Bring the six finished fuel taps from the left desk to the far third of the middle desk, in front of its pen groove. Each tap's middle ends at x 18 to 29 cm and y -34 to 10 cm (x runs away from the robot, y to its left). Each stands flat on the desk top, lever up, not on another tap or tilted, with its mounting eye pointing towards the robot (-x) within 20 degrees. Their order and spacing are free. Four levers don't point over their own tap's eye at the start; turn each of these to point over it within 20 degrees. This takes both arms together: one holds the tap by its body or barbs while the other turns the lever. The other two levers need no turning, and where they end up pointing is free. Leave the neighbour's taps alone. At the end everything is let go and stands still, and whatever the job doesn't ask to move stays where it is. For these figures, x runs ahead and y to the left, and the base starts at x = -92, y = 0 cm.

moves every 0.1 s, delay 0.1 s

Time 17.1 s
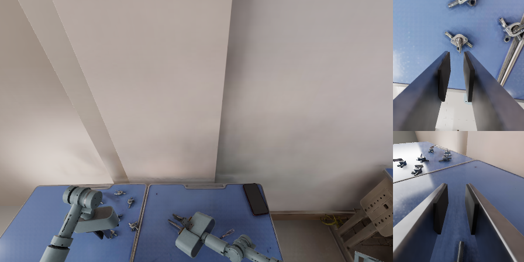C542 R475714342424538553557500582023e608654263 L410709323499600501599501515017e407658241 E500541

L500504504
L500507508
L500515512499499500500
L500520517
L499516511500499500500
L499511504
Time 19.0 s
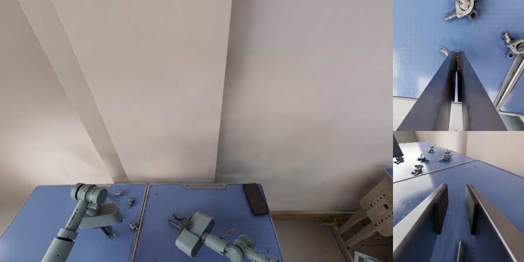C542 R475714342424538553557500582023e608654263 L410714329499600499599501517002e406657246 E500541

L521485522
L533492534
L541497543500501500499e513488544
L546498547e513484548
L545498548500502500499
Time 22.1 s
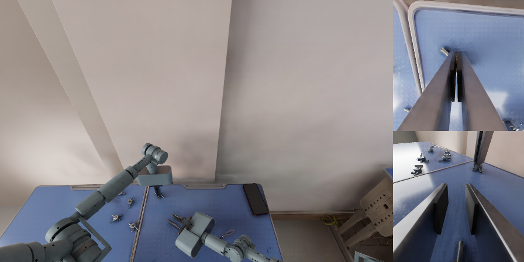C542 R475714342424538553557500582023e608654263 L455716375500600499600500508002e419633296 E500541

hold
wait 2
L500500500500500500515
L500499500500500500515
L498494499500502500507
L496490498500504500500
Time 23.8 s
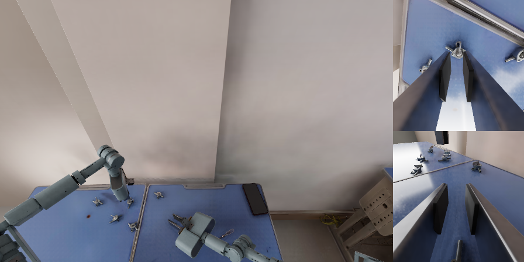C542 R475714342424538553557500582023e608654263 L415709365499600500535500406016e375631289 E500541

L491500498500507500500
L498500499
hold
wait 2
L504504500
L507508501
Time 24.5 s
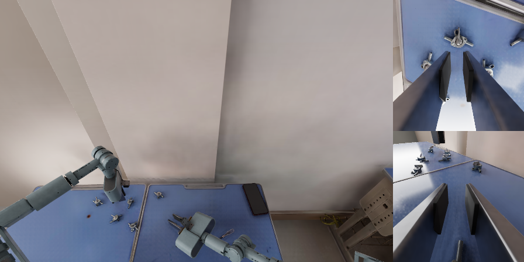C542 R475714342424538553557500582023e608654263 L414709364499600500529500404016e372630289 E500541

L512515502
L515520502
L511516501
L505511500
L501506500
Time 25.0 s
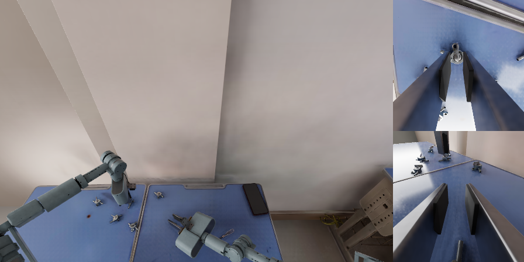C542 R475714342424538553557500582023e608654263 L419717365499600500529500404016e376631290 E500541

L500503499
L500501499500501500484
L500501500500501500484
hold
hold
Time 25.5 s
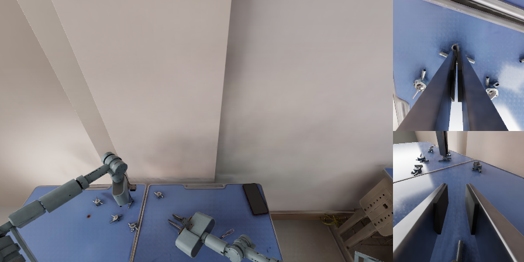C542 R475714342424538553557500582023e608654263 L419718365500600500528500404002e376631290 E500541

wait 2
L500496500
L500492500
L505484501500505500499
L509478502500510500499
L521480506501524500499
L530485508500536500499
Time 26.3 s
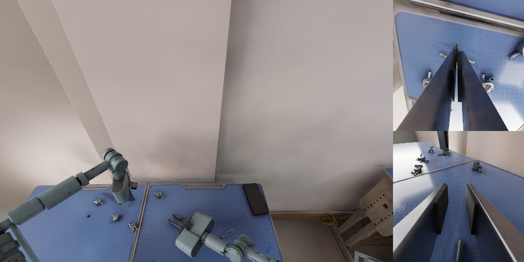C542 R475714342424538553557500582023e608654263 L423711365499600500509500400002e378628293 E500541

L537491510500544500499
L543496511500550500499
L544498510500551500499
L544498511500550500499e538497514
L544499511500550500499e542500510
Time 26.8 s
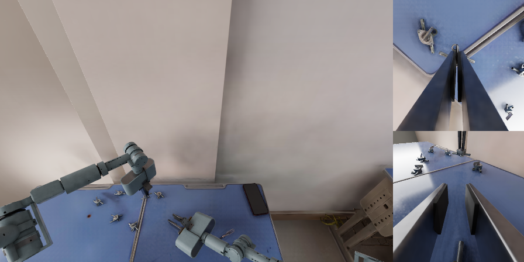C542 R475714342424538553557500582023e608654263 L445708371499600500425499434002e389621304 E500541

L548500509500551499499
L542500508500546499499
L537497509500541500499e538494508
L525498506500529500499e532502500
L519500502500516499499
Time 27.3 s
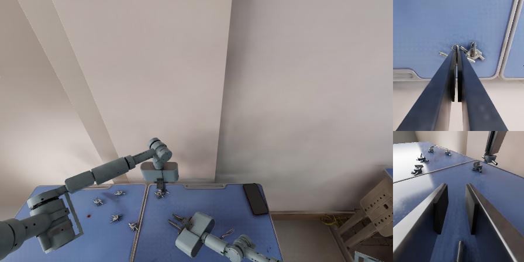C542 R475714342424538553557500582023e608654263 L466708376500600500400500508002e407619310 E500541

L508501500500507500499
L502500500
hold
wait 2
L500503501
L500506500
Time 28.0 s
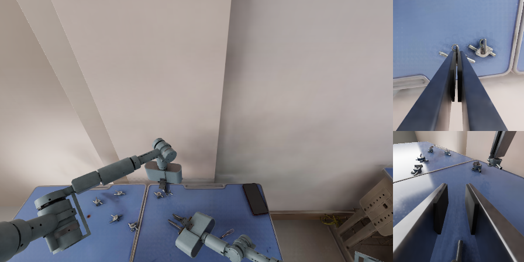C542 R475714342424538553557500582023e608654263 L466709375499600500401499513002e411619309 E500541

L500513500
L500518500e513511491
L500515499e513512490
L503512497
L502506499
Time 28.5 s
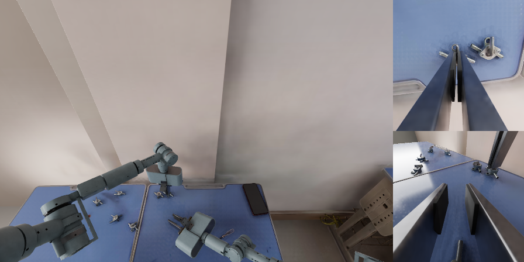C542 R475714342424538553557500582023e608654263 L466716375499600500401499514002e414622307 E500541

L501503499
hold
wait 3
L500499500500499500515
L500498500500499500515
L496493500500498500506
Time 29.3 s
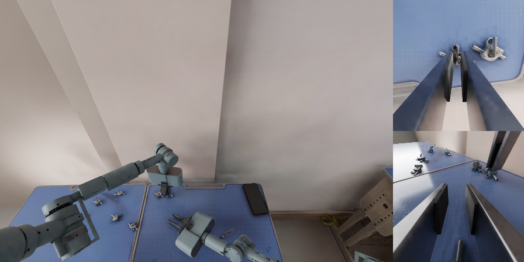C542 R475714342424538553557500582023e608654263 L466716376499600500401499513016e413622307 E500541

L492488501500496500500
L475486503500486500500
L460485504500478500500
L444491504500471500500
L436496504500466500500e464514484
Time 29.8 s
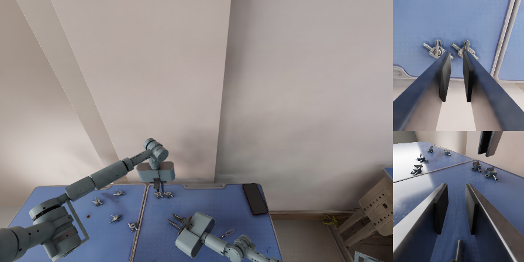C542 R475714342424538553557500582023e608654263 L452709377500600500402500482016e404625304 E500541

L432500504500465500500e467512483
L434501504500465500500
L432500505500465500500
L433500505500464500500
L437500504500467500500
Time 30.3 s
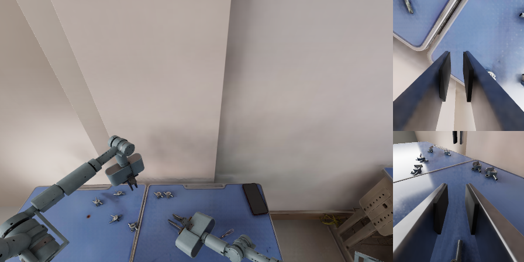C542 R475714342424538553557500582023e608654263 L416709379500600500435500424016e388629297 E500541

L443500503500470500500
L460500502500479500500
L475500502500488500500
L488500501500494500500
L497500500
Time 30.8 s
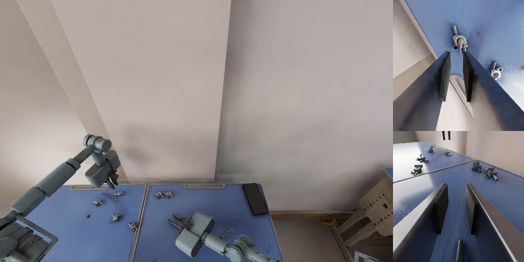C542 R475714342424538553557500582023e608654263 L398709380500600500463500407016e381629294 E500541

hold
hold
L503504498
L506508496
L510515492
L514521490
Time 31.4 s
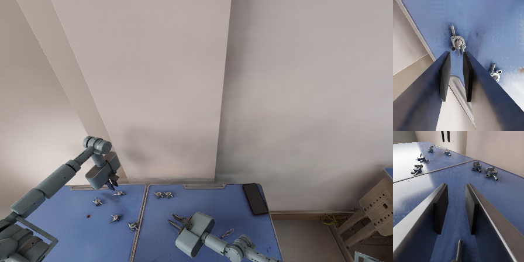C542 R475714342424538553557500582023e608654263 L399711379500600500464500407016e381630293 E500541

L510519492
L504513496
L501507499
L500502500
L500501500500499500484
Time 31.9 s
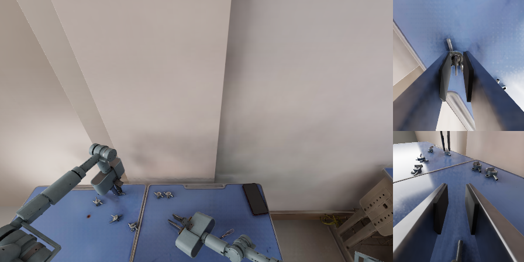C542 R475714342424538553557500582023e608654263 L402718377500600500464500407016e384632291 E500541

L500501500500499500484
hold
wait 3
L500494500
L500489500
L506480497500493500499
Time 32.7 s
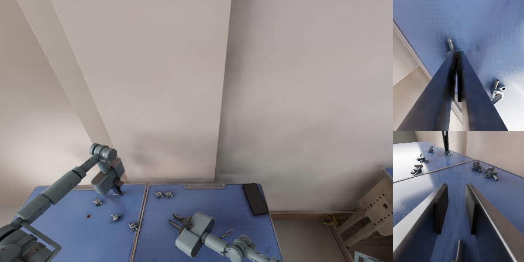C542 R475714342424538553557500582023e608654263 L403717377500600500464500407002e385633291 E500541

L512472494500486500499
L524477489500471500499
L536486484500458500499
L544494480500451500499
L547499478500447500499
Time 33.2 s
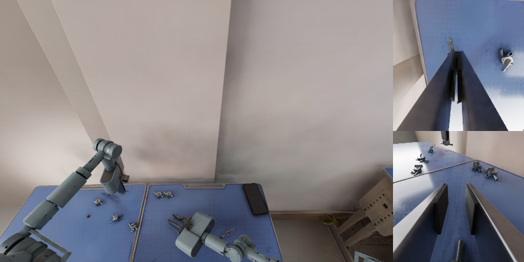C542 R475714342424538553557500582023e608654263 L416706370499600500528500404002e396639286 E500541

L550501476501446499499
L550501476501447499499
L550502476500447499499
L550501477500446499499e545506480
L550501477500446499499e538503481
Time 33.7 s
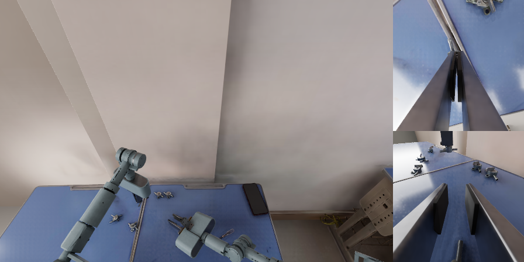C542 R475714342424538553557500582023e608654263 L442707359500600500597501477002e424646275 E500541

L547501477500447499499
L546500478500451499499
L543500479499453499499e529498484
L531500485500468499499e506501493
L516501492500483500499
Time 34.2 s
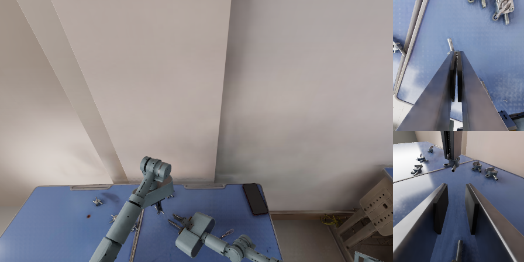C542 R475714342424538553557500582023e608654263 L463707349500600500581500559002e441646266 E500541

L507501496500491500499
L503500499e497501501
Le494501503
hold
hold
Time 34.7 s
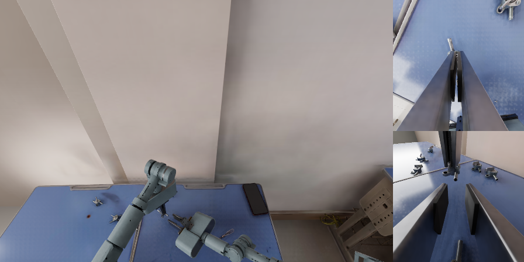C542 R475714342424538553557500582023e608654263 L465708347500600500576500565002e441647265 E500541

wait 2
L503501498
L507501495500499500499
L512502492500497500499e490504501
L516503489500496500499e487505501
L508503493
L504501497
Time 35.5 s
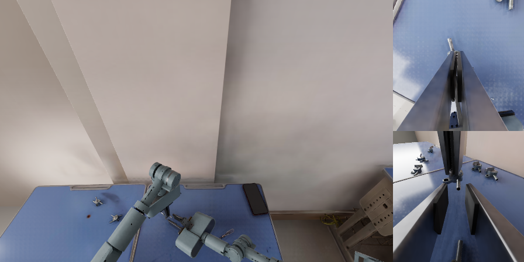C542 R475714342424538553557500582023e608654263 L470708344500600500573500568002e438648265 E500541

Le490501505
Le489501506
R500500500500500500477 L498501500
R500500500500500500477 L500500500500502500499
R500500500500500500494 L500500499500514500499e474501514
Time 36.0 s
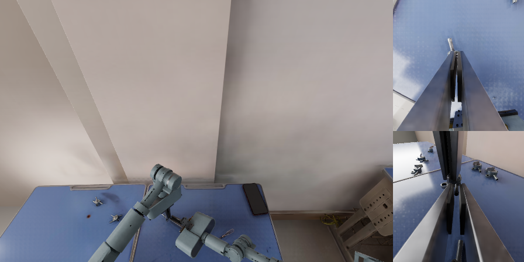C542 R475714342424538553557500582004e608654263 L470709344500600500574500568002e433648267 E500541

L499500499500526500499e462501521
L497500500500538501499
L498500501500545501499
L499500500500533500499
L498500500500520500499e477494516
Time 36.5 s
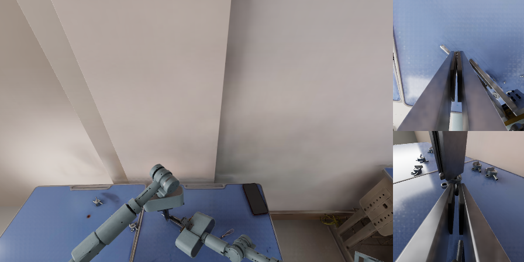C542 R475714342424538553557501582004e608654263 L470708344499600500599501512002e420648275 E500541

L498501500500510500499e484495512
L498500500500503501499
hold
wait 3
R500500500500500500519 L500501500
R500500500500500500519 L499501500
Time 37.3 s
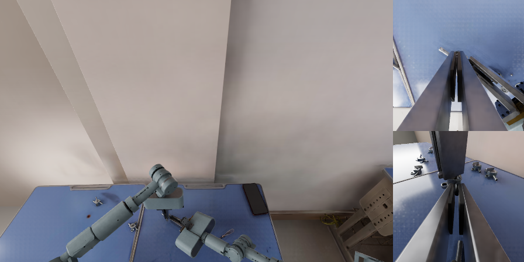C542 R475713342424538553557501582009e608654263 L470708344499600500600501503002e416646278 E500541

R500500500500500500508 L494500504
L490500509
L494500517e492491517
L501500523500501500499e497486523
L509499533500502500499
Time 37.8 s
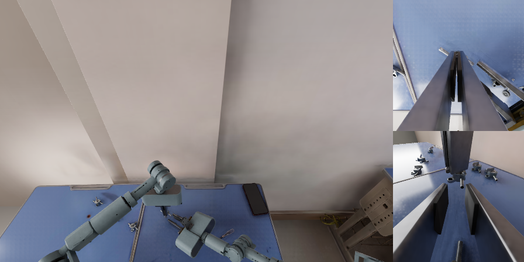C542 R475713342424538553557500582023e608654263 L468708350499600500600501502002e416642284 E500541

L516499539500502500499
L521498543500503500499
L521499543
L517502536500502500499
L514507528e516468527
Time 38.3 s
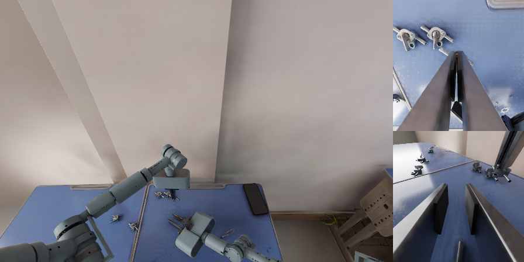C542 R475713343424538553557500582023e608654263 L477709371499600500600501498002e425629299 E500541

L508513516e508477519
L501515509
L500513502
L500509500
L500506500
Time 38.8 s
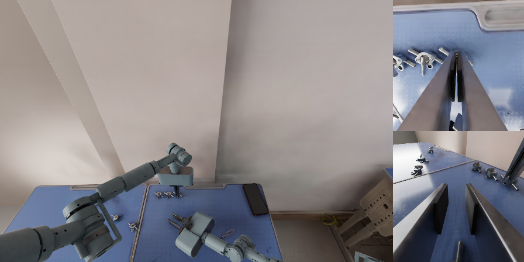C542 R475713343424538553557500582023e608654263 L479716375499600499600501498002e430621305 E500541

L500503500e494497504
Le493497504
hold
hold
hold
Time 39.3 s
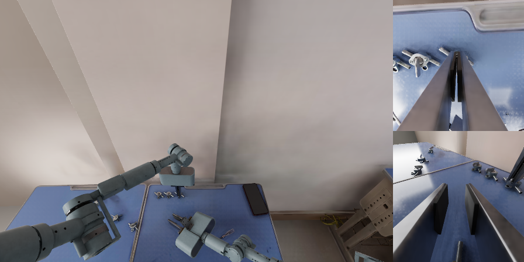C542 R475713342424538553557500582023e608654263 L480716375500600500600500497002e429620307 E500541

hold
L499499500500501500515
L500498500500501500515
L495493500501504500507
L490486499500507500500
L470485499500519500500e462506502
L455485500500532500500e448508501
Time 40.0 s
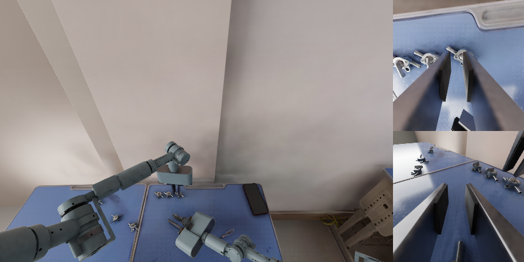C542 R475713343424538553557500582023e608654263 L476711375501600500598499481016e420621306 E500541

L437493500500540501500
L431497499500545500500
L428500498500546500500
L428500499500546500500e443501487
L428500499500547501500e447499485
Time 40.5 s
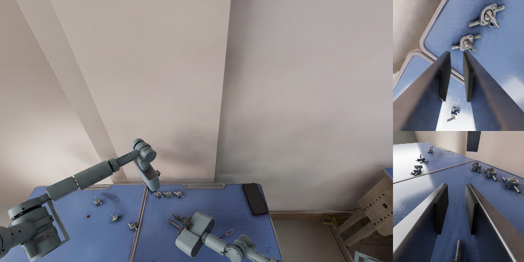C542 R475713343424538553557500582023e608654263 L440709374500600500550500413016e389621304 E500541

L429501497500546500500
L428500498500546500500
L427500498500546501500
L428499498500546501500e458487484
L429499498500547500500e462488482
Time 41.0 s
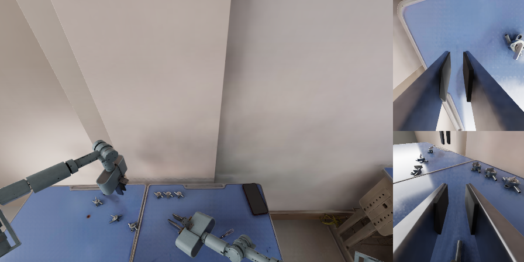C542 R475713343424538553557500582023e608654263 L403709373499600500462500408016e364616297 E500541

L434500498500543500500
L438500498500539501500
L456499498500527501500
L472499499500516500500
L487500499500507500500e496501495
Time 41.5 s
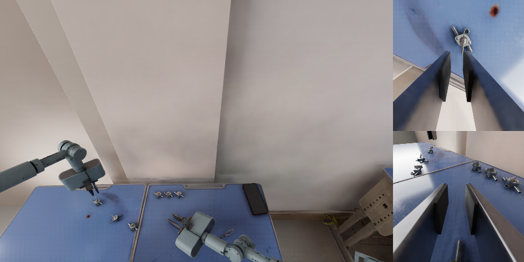C542 R475713342424538553557500582023e608654263 L377709372500600500415500448016e351609292 E500541

L496500499e501504497
hold
hold
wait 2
L503504495
L505508491
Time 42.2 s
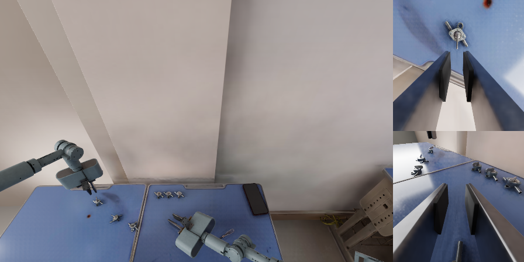C542 R475713343424538553557500582023e608654263 L376709372499600501415500448016e350610291 E500541

L508515484
L511521480
L507519485
L502513493
L501507498
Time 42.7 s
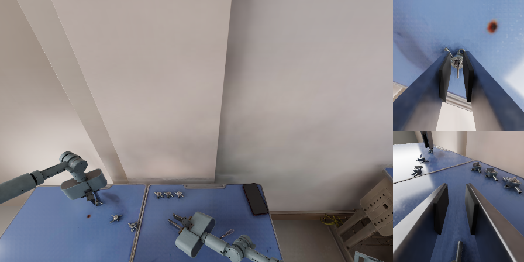C542 R475713343424538553557500582023e608654263 L380718365499600500414499448016e350614287 E500541

L500502500e503506497
L500501500500501500484e503506497
L501501499500501499484
hold
hold
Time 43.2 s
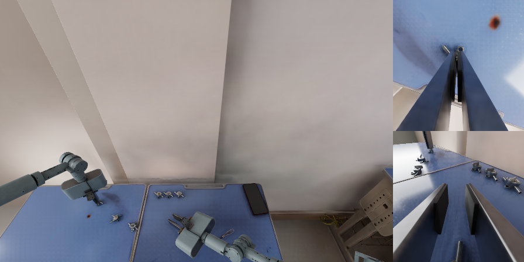C542 R475713343424538553557500582023e608654263 L380718365500600501414500449002e350615286 E500541

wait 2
L500496500
L500491500
L508482498
L514475497
L533479494500502500499
